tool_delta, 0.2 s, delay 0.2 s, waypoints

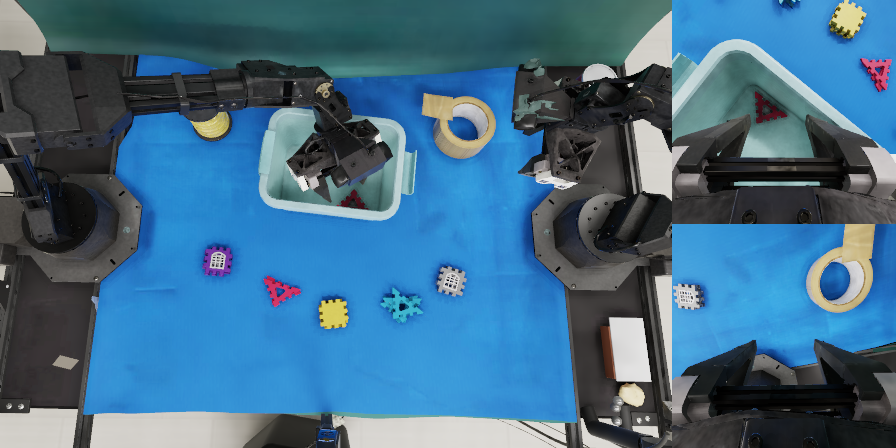R 317 629 257, -21 98 5, 20 -1 98, 60. L 31 706 218, 23 86 -45, -86 -4 -51, 60. Camera 819, 2 98 21, 100 -2 0

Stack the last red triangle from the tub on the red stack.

R500500500501500501501 L485489522504504496501
